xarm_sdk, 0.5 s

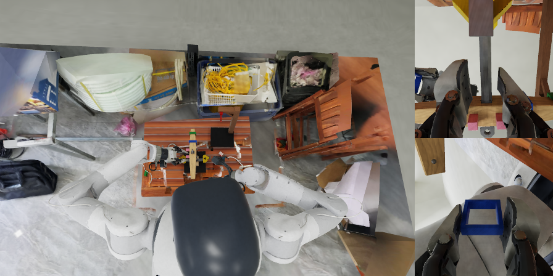R 195 9 204, -10 83 -54, 16 -53 -83, 42. L 336 114 166, 5 -87 -50, 100 6 0, 29. Camera 73 3 1325, 30 1 -95, 4 -100 0
right.set_servo_cartesian([195.1, 9.5, 204.5, -123.1, -4.8, 9.8])
right.set_gripper_position(284)
left.set_servo_cartesian([336.3, 114.0, 166.0, 179.6, 60.2, 93.1])
left.set_gripper_position(192)

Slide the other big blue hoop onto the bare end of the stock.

right.set_servo_cartesian([160.0, 51.9, 221.4, -106.0, -3.2, 6.5])
right.set_gripper_position(160)
left.set_servo_cartesian([336.9, 114.3, 166.1, 179.6, 60.3, 93.2])
